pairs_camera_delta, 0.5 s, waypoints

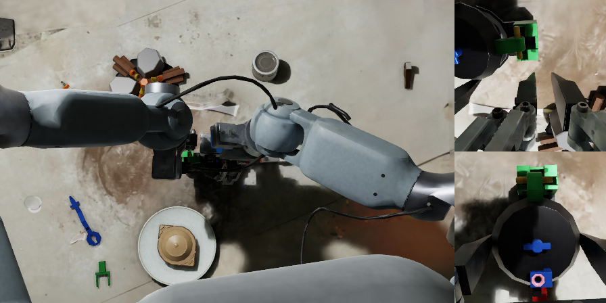R -26 19 1176, -38 20 90, -3 -98 21, 82. L -105 -10 1145, 1 14 99, -100 -3 1, 16. Camera 1204, 0 -20 -98

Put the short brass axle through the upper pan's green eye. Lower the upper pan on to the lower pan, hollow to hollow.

R: position x=-4 y=-3 z=-1 rotation rx=+0.4 ry=-0.7 rz=+0.1 grip=-41 | L: position x=+0 y=+0 z=+0 rotation rx=-0.1 ry=+0.0 rz=+0.0 grip=+1
